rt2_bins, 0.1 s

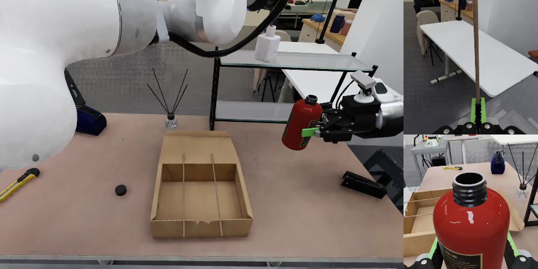R 421 -262 221, 9 97 -24, 100 -9 0, 70. L 677 -198 455, 70 -64 -30, -63 -76 16, 3. Camera -54 20 554, 78 -3 -62, 0 -100 4

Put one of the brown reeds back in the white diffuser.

0 128 128 128 128 128 128 169 128 128 129 128 127 128 255
